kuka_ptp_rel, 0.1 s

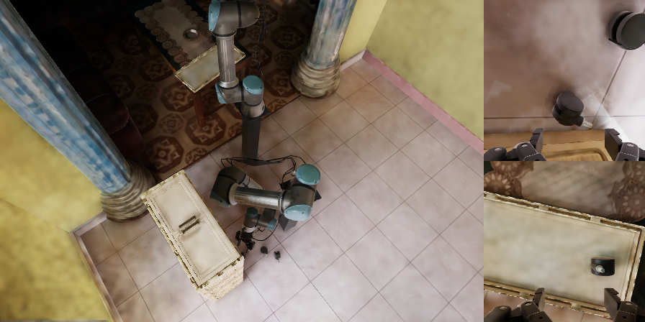R joints -17 -75 113 -128 -90 131, -19 -834 681, 1 0 -100, -85 -53 -1, 72. L joints 47 23 109 -222 -56 -65, 359 353 102, 38 42 -83, -42 87 25, 72. Camera 540 727 2162, -19 -41 -89, -91 42 0

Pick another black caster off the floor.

R: GRIP(71.9)
L: PTP_REL {A1 -0.61, A2 0.03, A3 -0.73, A4 2.26, A5 0.76, A6 -5.25}
L: GRIP(71.9)
